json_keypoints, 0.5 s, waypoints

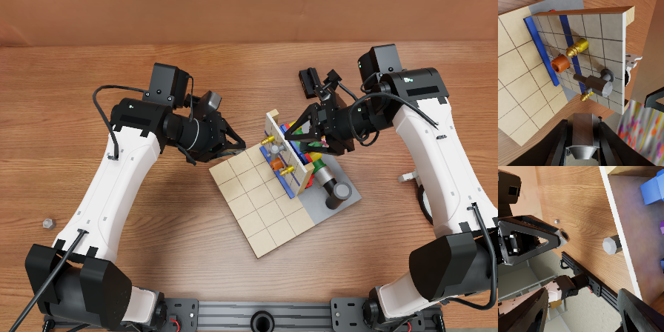R 313 -61 270, -5 80 -60, 0 -60 -80, 57. L 316 57 234, 7 -74 -67, 11 -66 74, 24. Camera 25 33 888, 36 0 -93, 0 -100 0
{"right": {"points": [318.5, -157.6, 341.6, 312.9, -38.4, 301.0, 312.7, -84.3, 239.3]}, "left": {"points": [307.2, 146.1, 314.5, 318.6, 42.6, 250.7, 313.6, 71.7, 217.9]}}

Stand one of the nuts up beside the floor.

{"right": {"points": [318.5, -157.5, 341.6, 312.8, -38.0, 301.6, 312.7, -84.3, 239.1]}, "left": {"points": [343.9, 168.6, 244.0, 342.4, 95.0, 148.8, 329.2, 107.9, 141.1]}}
